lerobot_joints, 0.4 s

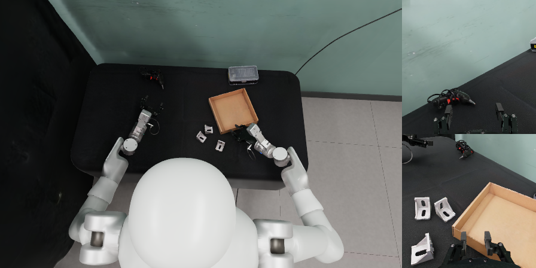R joints 7 50 -27 -91 31 -1 30, 472 -179 77, 62 71 -35, 77 -63 10, 29. L joints -11 35 25 -82 -15 -7 2, 585 223 117, 95 -30 -8, -31 -89 -32, 70. Camera 38 -37 1153, 35 2 -94, 4 -100 -1
{"right_j1.pos": 7.2, "right_j2.pos": 49.8, "right_j3.pos": -26.9, "right_j4.pos": -90.9, "right_j5.pos": 30.8, "right_j6.pos": -0.6, "right_j7.pos": 29.9, "right_grip.pos": 41, "left_j1.pos": -10.8, "left_j2.pos": 34.5, "left_j3.pos": 25.2, "left_j4.pos": -81.8, "left_j5.pos": -14.8, "left_j6.pos": -7.1, "left_j7.pos": 1.6, "left_grip.pos": 100}

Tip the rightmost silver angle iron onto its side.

{"right_j1.pos": 10.6, "right_j2.pos": 53.6, "right_j3.pos": -30.1, "right_j4.pos": -92.4, "right_j5.pos": 31.0, "right_j6.pos": 3.6, "right_j7.pos": 40.7, "right_grip.pos": 40, "left_j1.pos": -10.8, "left_j2.pos": 34.5, "left_j3.pos": 25.2, "left_j4.pos": -81.8, "left_j5.pos": -14.8, "left_j6.pos": -7.1, "left_j7.pos": 1.6, "left_grip.pos": 100}
